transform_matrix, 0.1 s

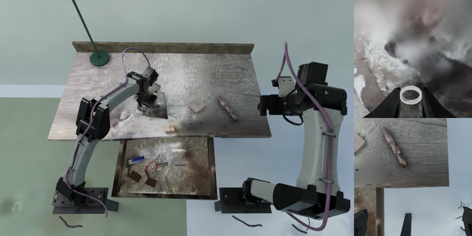R 275 -400 298, 45 -1 -90, 0 -100 1, 90. L 460 95 25, 17 -4 -98, -50 -87 -5, 20. Camera -80 -41 877, 47 -2 -88, 0 -100 2
right matrix: 0.895 -0.002 0.446 0.275 0.005 -1.000 -0.013 -0.400 0.446 0.014 -0.895 0.298; gripper: 0.090
left matrix: 0.850 -0.497 0.174 0.460 -0.498 -0.866 -0.042 0.095 0.172 -0.051 -0.984 0.025; gripper: 0.020

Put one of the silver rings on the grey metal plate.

right matrix: 0.895 -0.001 0.446 0.275 0.005 -1.000 -0.013 -0.400 0.446 0.014 -0.895 0.299
left matrix: 0.852 -0.496 0.165 0.460 -0.496 -0.867 -0.044 0.096 0.165 -0.044 -0.985 0.016; gripper: 0.016
